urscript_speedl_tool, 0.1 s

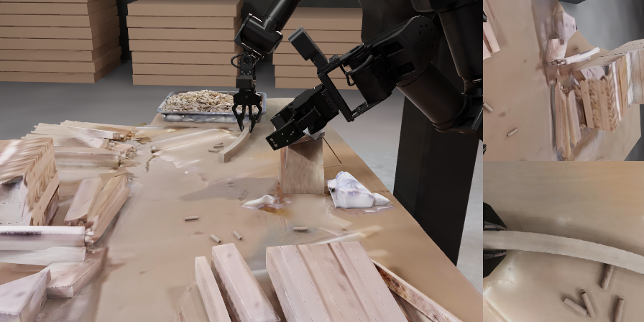R 18 552 1624, -2 98 -20, -99 1 12, 18. L 44 325 900, -81 58 8, 12 3 99, 107. Camera 580, 0 38 93, 100 0 0

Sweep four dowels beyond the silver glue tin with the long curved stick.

speedl(in_tool([-0.008, 0.064, -0.008, -0.07, 0.05, 0.29]), a=5) # right
rq_move(255) # right
speedl(in_tool([0.000, 0.000, 0.000, 0.00, 0.00, 0.00]), a=5) # left
rq_move(0) # left
